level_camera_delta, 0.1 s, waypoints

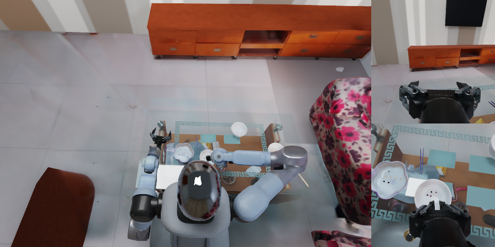R 182 1304 446, -5 96 29, 99 0 14, 14. L -144 1238 639, 18 28 94, 98 0 -19, 103. Camera 1384, 1 88 48, 100 -1 0

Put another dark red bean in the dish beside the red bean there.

R494546532500500500499
